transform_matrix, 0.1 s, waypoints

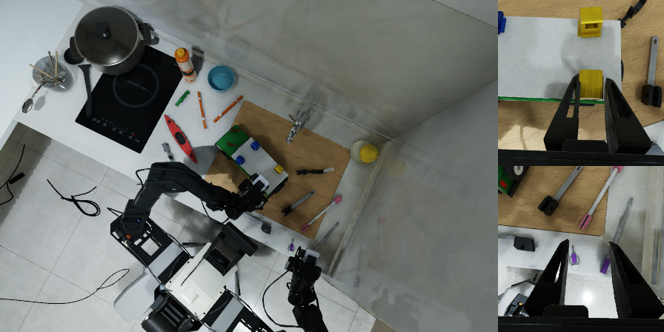R 294 -203 200, 66 24 -71, 34 -94 -1, 36. L 382 56 163, 76 -6 -65, -8 -100 0, 20. Camera 237 8 1458, 12 10 -99, 65 -76 1
right matrix: 0.672 0.342 0.657 0.294 0.240 -0.940 0.243 -0.203 0.700 -0.006 -0.714 0.200; gripper: 0.036
left matrix: 0.643 -0.084 0.762 0.382 -0.056 -0.996 -0.063 0.056 0.764 -0.002 -0.645 0.163; gripper: 0.020

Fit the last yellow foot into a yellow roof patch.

right matrix: 0.662 0.342 0.667 0.294 0.240 -0.940 0.244 -0.203 0.710 -0.002 -0.704 0.200
left matrix: 0.633 -0.084 0.770 0.381 -0.061 -0.996 -0.059 0.056 0.772 -0.010 -0.636 0.157; gripper: 0.000
